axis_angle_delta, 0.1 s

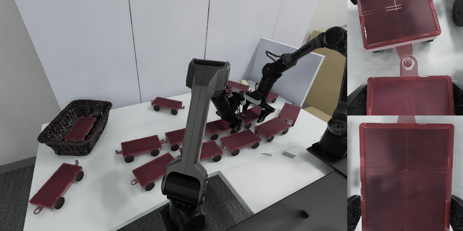R 295 -211 33, -5 26 -96, 99 13 -1, 86. L 284 -87 35, -2 -53 -85, -100 4 -1, 81. Camera -229 435 569, 74 -33 -58, -41 -91 0

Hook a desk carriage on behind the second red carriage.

right position: 0.1 -0.1 3.2; rotation: -0.31 -0.79 -0.53 0.3; gripper: 8.7
left position: 0.0 0.0 1.1; rotation: -0.70 -0.72 0.05 0.1; gripper: 9.4
